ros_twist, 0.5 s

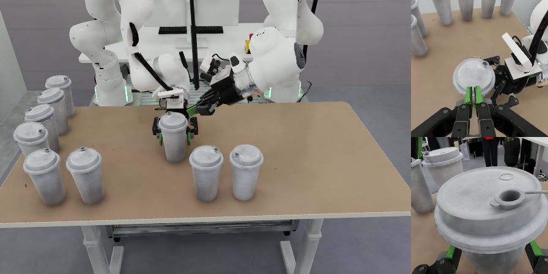R 593 -89 62, 97 -2 -26, -2 -100 0, 81. L 598 -31 186, -18 -81 -56, -98 22 0, 2. Camera 1487 -26 729, -81 3 -58, 4 100 0

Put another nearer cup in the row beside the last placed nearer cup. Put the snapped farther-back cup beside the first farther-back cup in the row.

right_twist: {linear: {x: -0.182, y: -0.025, z: 0.023}, angular: {x: 0.00, y: 0.02, z: -0.29}}
right_gripper: {position: 0.081}
left_twist: {linear: {x: 0.007, y: 0.048, z: -0.175}, angular: {x: -0.60, y: 0.15, z: 0.00}}
left_gripper: {position: 0.070}
